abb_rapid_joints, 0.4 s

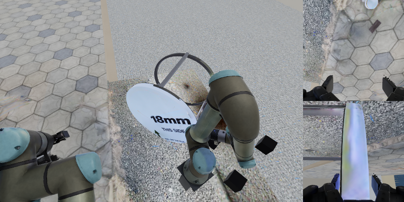R joints -31 -87 150 -93 -60 -163, 208 -422 352, 81 40 -42, -44 90 2, 61. L joints 73 -127 113 -103 -81 -14, 372 318 727, 48 2 -88, 0 100 2, 88. Camera -69 118 1321, 53 -34 -77, -54 -84 0
T_ROB_R: MoveAbsJ [-30.7,-86.6,150.4,-93.2,-60.3,-163.0], vmax, fine, tool0;
T_ROB_R: g_MoveTo 60.7;
T_ROB_L: MoveAbsJ [72.7,-126.9,112.7,-103.4,-81.2,-14.3], vmax, fine, tool0;
T_ROB_L: g_MoveTo 87.6;

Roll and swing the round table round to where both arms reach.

T_ROB_R: MoveAbsJ [-30.4,-86.7,150.6,-93.4,-60.0,-162.8], vmax, fine, tool0;
T_ROB_R: g_MoveTo 52.9;
